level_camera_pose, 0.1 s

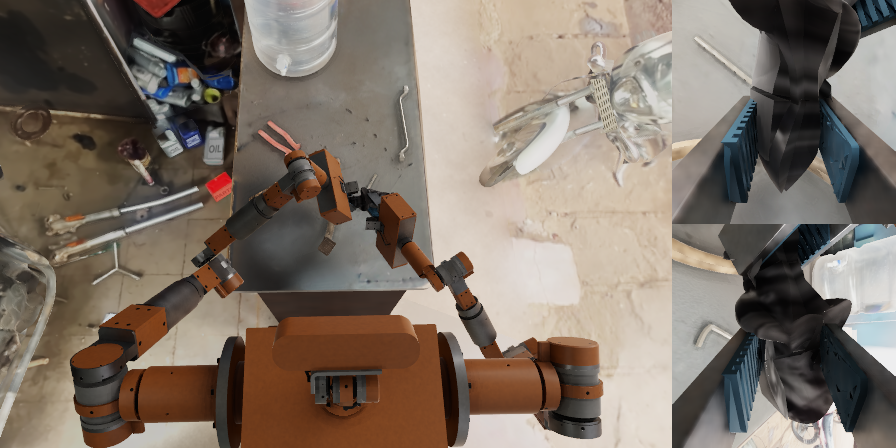R 102 1093 459, -40 44 80, 2 -87 49, 31. L 42 1109 469, 40 91 7, 20 -1 -98, 28. Camera 1246, 1 94 35, 100 -1 0
R526773365460544580502413549031 L511777367540591507520499402028

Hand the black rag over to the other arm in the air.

R526773364461544581502413549026 L512776367541591508519499402000
